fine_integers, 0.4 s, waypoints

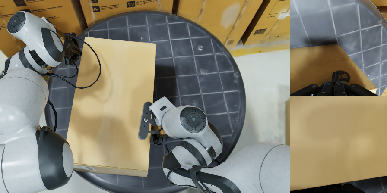R 360 12 161, 23 23 -95, 94 -29 16, 0. L 691 268 203, 22 -32 -92, 94 -18 29, 0. Camera 86 82 1164, 37 -5 -93, -12 -99 0
35965,1249,16053,-24367,-18455,-5091,0,69086,26843,20309,21495,17021,-335,47

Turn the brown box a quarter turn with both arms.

34776,2103,16699,-25441,-16386,-5321,0,71364,20049,20202,22890,14668,-919,0
